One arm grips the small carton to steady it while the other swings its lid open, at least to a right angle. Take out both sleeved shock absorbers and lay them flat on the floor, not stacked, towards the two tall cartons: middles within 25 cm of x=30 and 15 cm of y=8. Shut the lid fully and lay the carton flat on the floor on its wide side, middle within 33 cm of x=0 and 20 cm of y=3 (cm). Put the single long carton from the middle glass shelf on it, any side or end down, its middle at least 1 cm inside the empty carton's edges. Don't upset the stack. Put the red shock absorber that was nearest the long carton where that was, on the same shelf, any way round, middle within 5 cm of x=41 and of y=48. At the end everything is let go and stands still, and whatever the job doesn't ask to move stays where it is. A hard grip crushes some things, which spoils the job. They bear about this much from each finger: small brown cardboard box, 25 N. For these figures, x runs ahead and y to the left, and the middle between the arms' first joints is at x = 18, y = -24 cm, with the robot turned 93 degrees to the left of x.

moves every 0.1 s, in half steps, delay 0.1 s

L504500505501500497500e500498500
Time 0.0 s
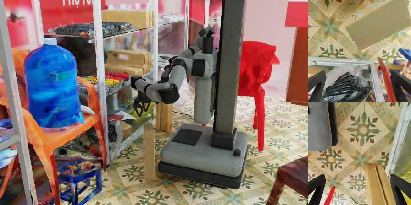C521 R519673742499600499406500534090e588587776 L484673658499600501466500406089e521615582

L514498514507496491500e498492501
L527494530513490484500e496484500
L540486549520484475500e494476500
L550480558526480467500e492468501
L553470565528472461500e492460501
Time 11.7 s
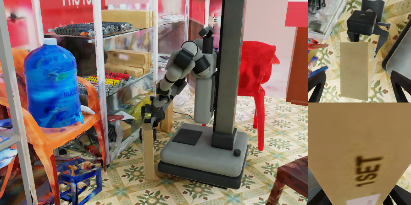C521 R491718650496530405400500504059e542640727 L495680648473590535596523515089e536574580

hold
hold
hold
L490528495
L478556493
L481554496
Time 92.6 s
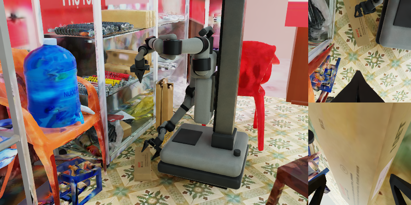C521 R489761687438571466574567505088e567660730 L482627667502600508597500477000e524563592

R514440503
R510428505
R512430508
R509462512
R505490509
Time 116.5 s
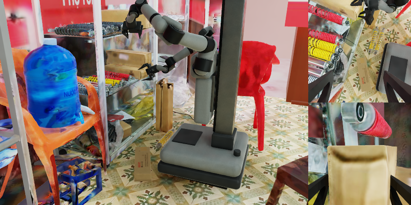C521 R473644774409540512463410523078e589579774 L472566692507579561599500489069e526549603

R509450495
R514440491500500500460
R523424483497500499460
R531416475497498499460
R537408473497498499460
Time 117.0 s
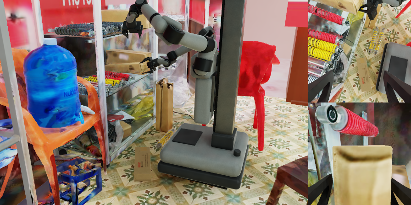C521 R475630774409539514464409522069e595573771 L472566692507579561599500489069e526549603

R534404478498500501460
R534402478497500497460
R534402478496498495460
R535396480491500488460
R534392478490500485460
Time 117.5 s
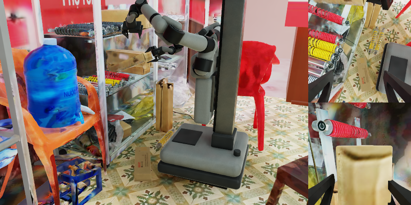C521 R484610769412546512458413526064e610563764 L472566692507579561599500489069e526549603

R534390476486498480490
R535396474484498476490
R539398474481500473490
R542402475480500471490
R543404477480500471490
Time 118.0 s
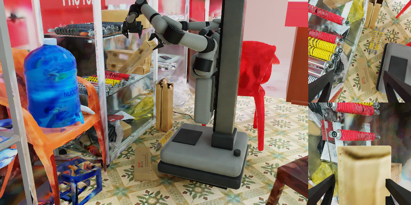C521 R494588763426567502439431537062e619557758 L472566692507579561599500489069e526549603

R543408473482500470490
R545428468481500473490
R544446464481502473490
R542478465482504475490
R537498467484506480490
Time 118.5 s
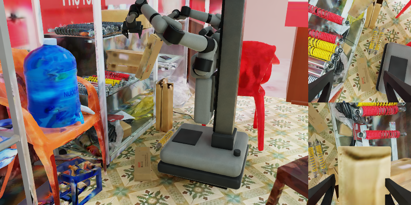C521 R506576756449585489423461550062e618554756 L472566692507579561599500489069e526549603

R526498477491506488490
R521500483495504491490
R517504487495504493490
R516508485495502493490
R515506488495502493490
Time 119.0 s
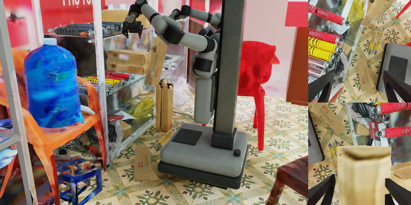C521 R512579751460590483422476557062e618554756 L472566692507579561599500489069e526549603

R511500489496502495490
R508496493
R507498491497500499490
R509500490
R509500495497500497490
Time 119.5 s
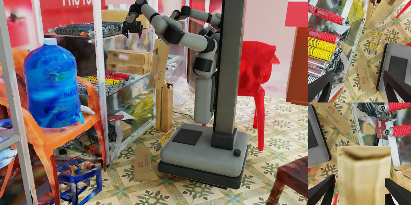C521 R514582749464591481422481559062e618554756 L472566692507579561599500489069e526549603

R509498496497502497490
R506494498
R503492497
R501492497
R501492497
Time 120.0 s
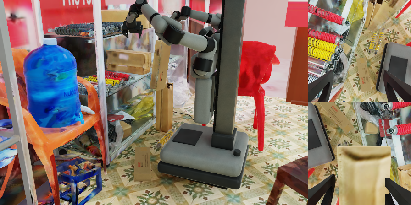C521 R516583749466592480422484561062e618554756 L472566692507579561599500489069e526549603

R501492497
R501490497
R501492497
R499492498
R500494500
R500494500
R500496500
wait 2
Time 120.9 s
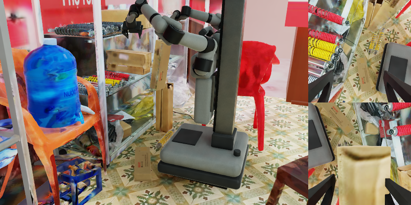C521 R516582748466592480422484560062e617554756 L472566692507579561599500489069e526549603

hold
R492506501e493500503
R470528499501496497490e471498513
R440562495502492493490e435500527
R414606488501488487490e402504540
R402648473499484481490e375516544
R398678451497480480490e358532544
R402694424498476484490e347552537
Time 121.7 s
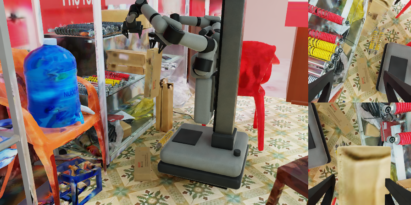C521 R499602746473594478417489555062e599556762 L472566692507579561599500489069e526549603

R415704400496472484490e345570527
R436708377494470485490e351584512
R458702358491470486490e360596498
R480682343490470491490e377600487
R497654341489472494490e397594477
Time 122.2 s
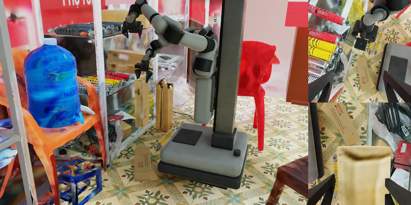C521 R480648724485595471408497538062e566573766 L472566692507579561599500489069e526549603

R507622356490476497490e418582471
R516586380490480497490e442564473
R517552416493484498490e465540481
R515524456496490500490e484520491
R511510479
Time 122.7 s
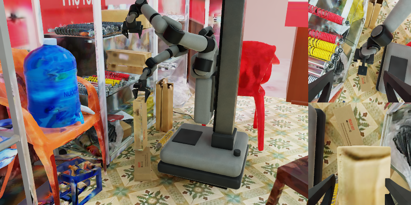C521 R479670700491593464403500526062e550588761 L472566692507579561599500489069e526549603

R511506485
R514506482
R516506479499496496490
R517506478499496496490
R516506479499496496490
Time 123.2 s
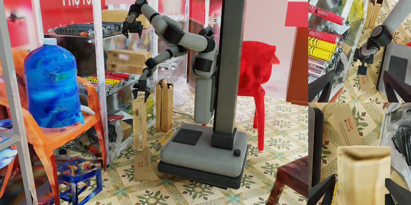C521 R478670700489593465403499526062e550589761 L472566692507579561599500489069e526549603

R511504485
R507502491
R503500497
hold
hold
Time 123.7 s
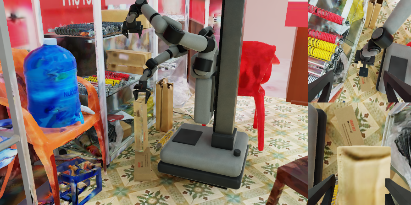C521 R480671698491593464403500525062e549589761 L472566692507579561599500489069e526549603

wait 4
R500504500
R500508500
R500512500
R501516502
R500514504
R496512506
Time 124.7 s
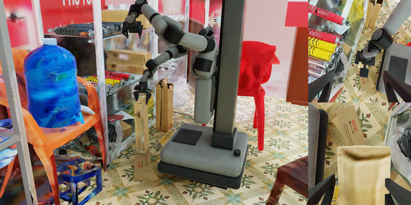C521 R481673697492593464403502524062e549590761 L472566692507579561599500489069e526549603

R493512505
R493514503
R496516501
R496512501
R496512501
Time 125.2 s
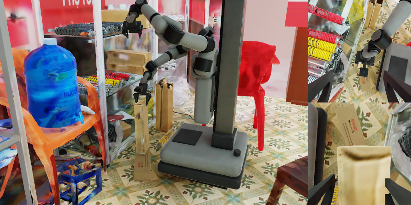C521 R481675698492593464403502525062e549592761 L472566692507579561599500489069e526549603

R494512502
R495512504
R497514503
R496514501
R496512501
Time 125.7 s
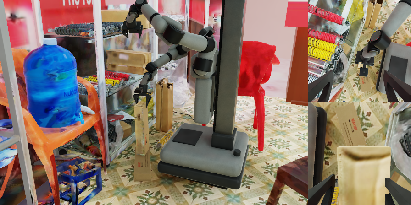C521 R481677698492593464403502525062e548593760 L472566692507579561599500489069e526549603

R496512501
R495516504
R496518506
R497520508
R496522512
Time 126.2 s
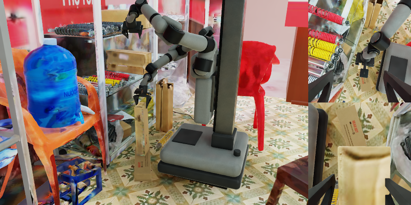C521 R481678696493592462403502523062e548594760 L472566692507579561599500489069e526549603

R497524514
R496528519
R495532521505504502490
R494532524505504502490
R500500500500500500490
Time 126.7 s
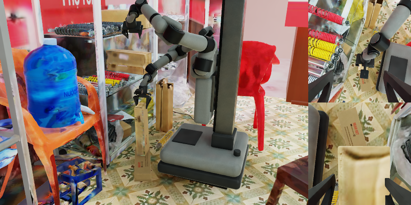C521 R481678694493592461403502522062e547594760 L472566692507579561599500489069e526549603

R500500500
R501504502
R500506504
R501508513
R499510520504504500490
R499510526504504500490
R499510530507506502490
R500510528507506502517
R499510524505504502517
R498510522504504500517
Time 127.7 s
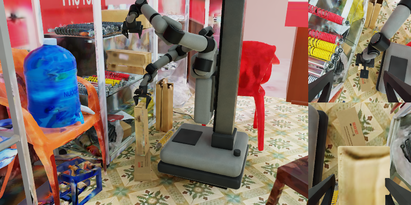C521 R480678695492592462403501523068e547594760 L472566692507579561599500489069e526549603

R505516519
R509518518
R508518516
R509516514
R506510510502502499510
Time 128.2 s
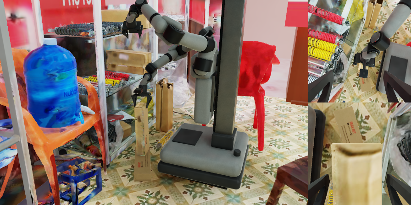C521 R479677696490592462403499523079e548594760 L472566692507579561599500489069e526549603

R505504509502500499510
R504478505502500499506
R504452500
R502412499499502498500
R500382496497504499500
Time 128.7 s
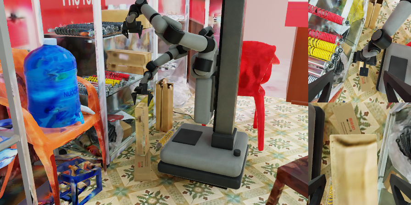C521 R480673698491593464403500525088e550590761 L472566692507579561599500489069e526549603

R497388510496518506500
R502412523494532507500
R508440533493540505500
R508446533493538505500
R504442526494538507500
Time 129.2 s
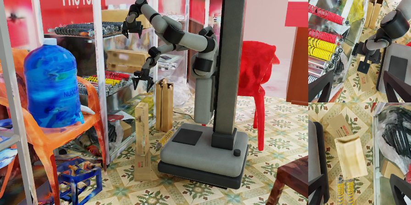C521 R480650703478591465411496546088e557580765 L472566692507579561599500489069e526549603

R506446528494538507500
R504450528492538507500
R502454533491538505500
R493460543493540505500
R486462548494540507500
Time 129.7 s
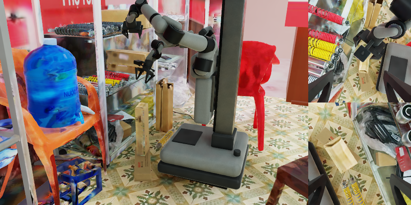C521 R479637712460587471433494574088e564578769 L472566692507579561599500489069e526549603

R477468556494538507496
R467472564492536507500
R472480545496524506500
R473488542496522506500e507472491
R467490547493526505500e504470488
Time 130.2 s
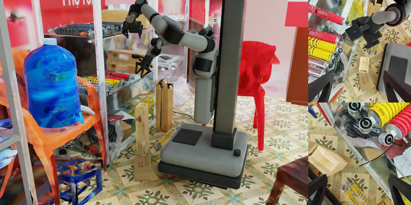C521 R474631725449584481456494590084e568576770 L472566692507579561599500489069e526549603

R466490556495526504500
R462488551496524506492
R461494549494524507492
R458492553494526507500e488482485
R461498554493526505500e484478480
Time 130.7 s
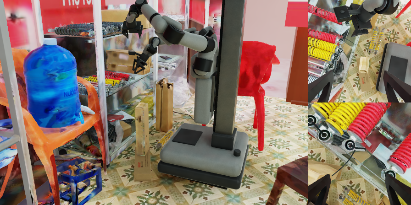C521 R465630741442581491478495597075e568573768 L472566692507579561599500489069e526549603

R462494551495524504500
R458486542494522507500
R473494525495514504500
R477498517495512504493e487480482
R479502519494512502493e484476476
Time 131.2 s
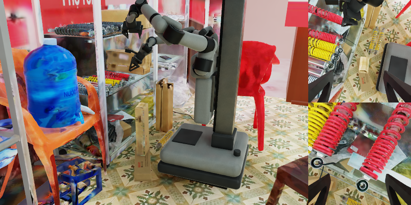C521 R457629754438578501497497600074e565571766 L472566692507579561599500489069e526549603

R479494519497510503500
R478486509496508506500
R482494505495506504500
R486496508496506501500e488480479
R487498505496506501500e488474475
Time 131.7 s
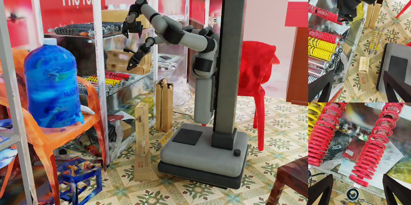C521 R454629759437577505506498600068e562568763 L472566692507579561599500489069e526549603

R489494498
R484488493497502503500
R489496498
R490498502496504501500e490482480
R491496499e493478475
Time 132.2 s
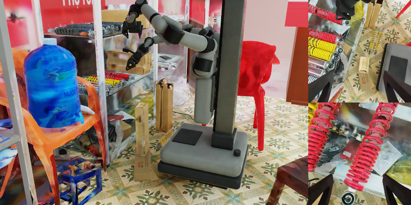C521 R452629762437577507510499600068e560566759 L472566692507579561599500489069e526549603

R495494491
R492490486
R493496488
R496500489
R496500489
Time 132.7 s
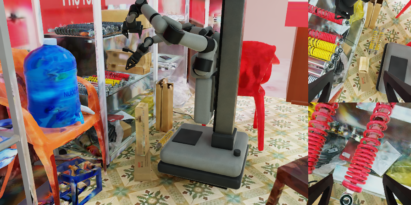C521 R452629762437577508510499599068e559563757 L472566692507579561599500489069e526549603

R497500493
R499498496
hold
hold
hold
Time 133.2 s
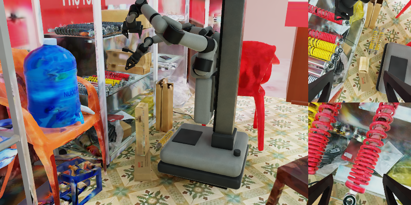C521 R451629761437577506510500599068e558564756 L472566692507579561599500489069e526549603

R480516516500510500500
R461532532500520500500
R461540532500520500500
R463546525499518498492
R461538528499520498492e446526465
R463536527500518500500e448522460
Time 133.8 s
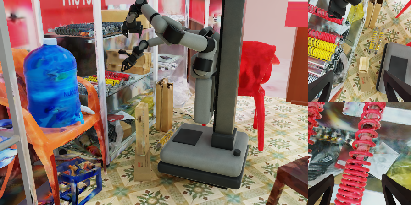C521 R443634769438577516525500597063e550569754 L472566692507579561599500489069e526549603

R478528509501508497500
R483524500500506500500
R490530502499506498500
R493534505499506498500
R494526502
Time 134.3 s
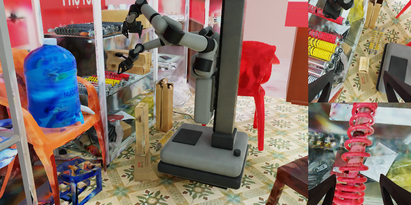C521 R438640772439577521533500594060e543574748 L472566692507579561599500489069e526549603

R496520501
R500518504
R500516504e491504488
R500516504e491502486
R501514502
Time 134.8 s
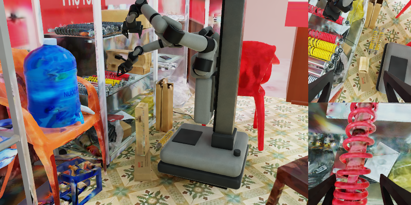C521 R436644773439576521534501594060e541576747 L472566692507579561599500489069e526549603

R501510504
R504512505
R503514503499502498460
R505514502499502498460
R507512506501502497460
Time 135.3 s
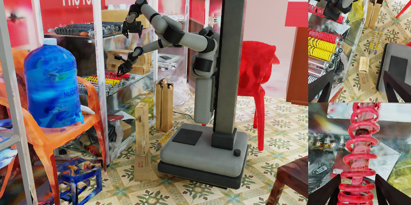C521 R436645772439576521534501594045e540576746 L472566692507579561599500489069e526549603

R506512504501500497460
R506512504501500497460
R506512504501500497460
R505512502
R505510502
R504512500
R504510500
R505510502
R505510502
R505510502
R505510502
R507504506
R507496508
R511484534
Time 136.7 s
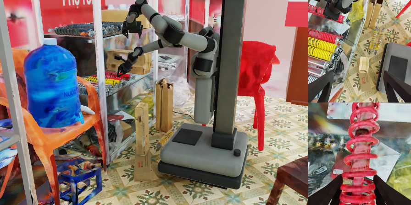C521 R435645772439576521534501594042e540576746 L472566692507579561599500489069e526549603

R517474562499504498490
R515470567
R513476572503506501462
R505482564503504503462
R501482553501504504462
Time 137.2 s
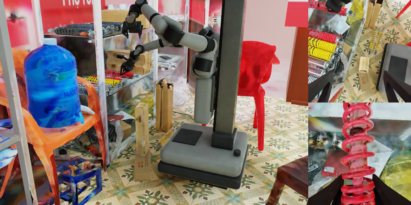C521 R440645784442578522536501593039e540576746 L472566692507579561599500489069e526549603

R498484535
R499488524
R498494518
R501496519
R501494519
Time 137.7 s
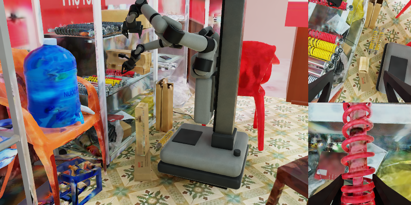C521 R441645791442578522537501593039e539578746 L472566692507579561599500489069e526549603

R502498516
R502498516
R503502514
R502506512
R504510509
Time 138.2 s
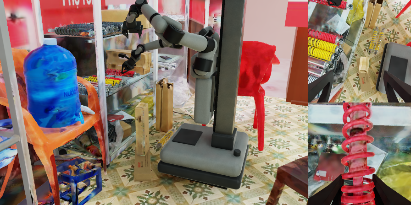C521 R441645793441577522536501593039e539578746 L472566692507579561599500489069e526549603

R504512509
R505512507
R505512507
R504510505
R504510505
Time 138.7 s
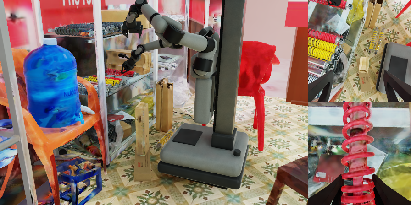C521 R440645793440577523537501593039e539579746 L472566692507579561599500489069e526549603

R506510504
R506510504
R506510504
R507510506
R506510504
R507510506
R507510508502502499520
R505510507502502499520
R507510506501500497519
hold
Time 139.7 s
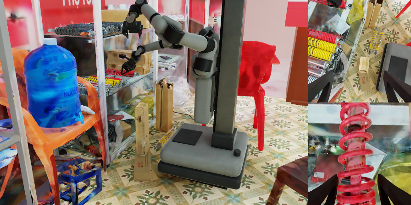C521 R441647794440577523537501593056e539579747 L472566692507579561599500489069e526549603

R499494503
R499494503
R501494502
R499490498500500500507
R497484499500500500507
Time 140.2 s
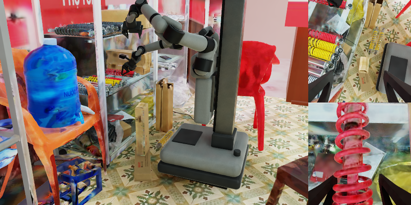C521 R441647795441577523537501593059e540579747 L472566692507579561599500489069e526549603

R512456491
R525430488
R544420481501496504500
R557430480502492506500
R551458483502492506500
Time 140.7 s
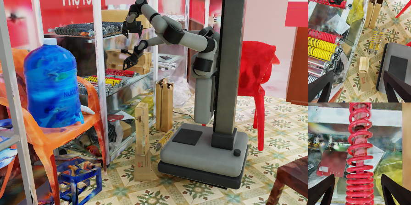C521 R447635790440577521534500594064e548570751 L472566692507579561599500489069e526549603

R536472493502496506500
R523482493501498504500
R517488489499498503500
R512488493
R511490496501498502500
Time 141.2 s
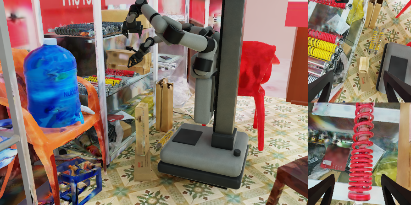C521 R454630787437575519529500596064e559563755 L472566692507579561599500489069e526549603

R509492496
R508492493
R508494493499498503500
R509494495
R506494498
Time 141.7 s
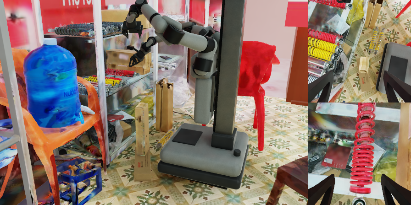C521 R457629785436575519528500596064e562561755 L472566692507579561599500489069e526549603

R501496497
R499498496
hold
hold
hold
hold
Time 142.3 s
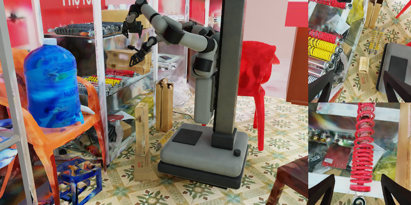C521 R457628785436575518528500596064e563560756 L472566692507579561599500489069e526549603

hold
hold
hold
hold
hold
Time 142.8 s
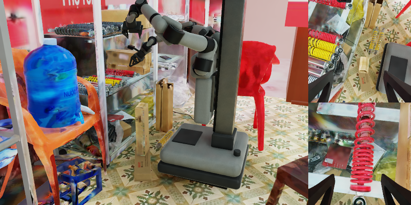C521 R457628785436574518528501596064e563560756 L472566692507579561599500489069e526549603

hold
hold
hold
hold
hold
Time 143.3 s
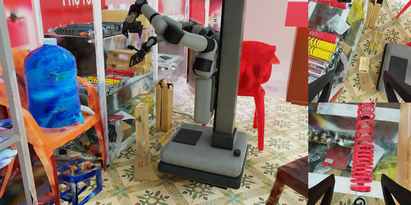C521 R457628785436574518528501596064e563560756 L472566692507579561599500489069e526549603

hold
hold
hold
hold
hold
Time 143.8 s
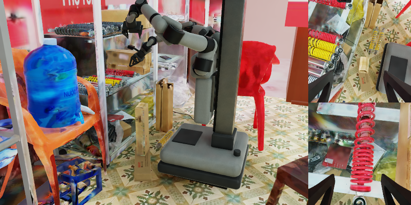C521 R457628785436574518528501596064e563560756 L472566692507579561599500489069e526549603

done
